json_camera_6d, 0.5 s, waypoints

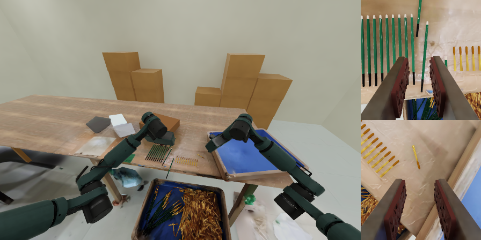R 176 161 660, -24 57 78, 82 -31 48, 23. L -97 145 686, 10 55 83, 97 13 -20, 17. Base. Camera 611, 0 -85 -53
{"right": {"position": [0.176, 0.161, 0.660], "rotation": [-0.516, -0.759, 0.398, 0.822, -0.307, 0.479], "gripper": 0.023}, "left": {"position": [-0.097, 0.145, 0.686], "rotation": [0.216, -0.826, 0.520, 0.972, 0.129, -0.198], "gripper": 0.017}, "base": [0.000, 0.000, 0.000]}

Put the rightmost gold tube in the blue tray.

{"right": {"position": [0.176, 0.161, 0.660], "rotation": [-0.516, -0.759, 0.398, 0.822, -0.308, 0.479], "gripper": 0.021}, "left": {"position": [-0.097, 0.145, 0.686], "rotation": [0.215, -0.826, 0.520, 0.972, 0.128, -0.198], "gripper": 0.017}, "base": [0.025, 0.000, 0.011]}
